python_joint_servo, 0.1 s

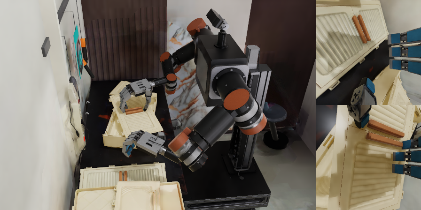R joints 143 -78 -14 93 -38 -73 -79, 447 -142 141, 1 0 -100, -96 28 -1, 85, tips -99 -44 147, -139 -168 143, -93 -158 142, -64 -172 138. L joints -145 -68 32 94 71 -79 49, 446 237 133, 27 -20 -94, 96 2 27, 56, tips -100 60 138, -109 131 141, -81 146 139, -50 154 133. Camera 501 1559 1322, -9 -82 -56, -99 11 0
right.servo_j([2.502, -1.359, -0.245, 1.626, -0.669, -1.282, -1.377])
right.gripper.move(0.085)
right.move_thumb(-0.099, -0.044, 0.147)
right.move_index(-0.139, -0.168, 0.143)
right.move_middle(-0.093, -0.158, 0.142)
right.move_ring(-0.064, -0.172, 0.138)
left.servo_j([-2.529, -1.184, 0.562, 1.640, 1.232, -1.386, 0.857])
left.gripper.move(0.056)
left.move_thumb(-0.100, 0.060, 0.138)
left.move_index(-0.109, 0.131, 0.141)
left.move_middle(-0.081, 0.146, 0.139)
left.move_ring(-0.050, 0.154, 0.133)

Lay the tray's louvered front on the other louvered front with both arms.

right.servo_j([2.537, -1.277, -0.262, 1.659, -0.709, -1.137, -1.329])
right.gripper.move(0.083)
right.move_thumb(-0.100, -0.044, 0.147)
right.move_index(-0.140, -0.169, 0.143)
right.move_middle(-0.093, -0.159, 0.142)
